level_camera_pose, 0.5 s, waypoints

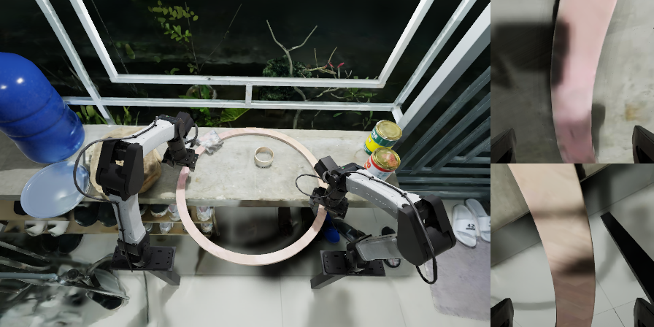R 302 883 363, -1 100 -4, 88 -1 -47, 80. L -233 876 541, -1 100 -2, 98 1 -21, 79. Camera 931, 1 84 54, 100 -2 0
R576721341499600496588499453080 L442719385499600498598501479079

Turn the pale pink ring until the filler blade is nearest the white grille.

R581718361500600498599499486080 L440716368500600498600501503080
